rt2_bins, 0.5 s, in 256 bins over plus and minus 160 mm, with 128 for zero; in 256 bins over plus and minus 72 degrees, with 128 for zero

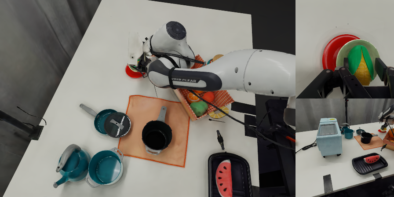R 786 -428 48, 43 -27 -86, 3 -95 31, 49. Camera 703 135 775, 3 -46 -89, -100 -6 0

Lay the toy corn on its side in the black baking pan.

0 128 128 128 128 128 128 239
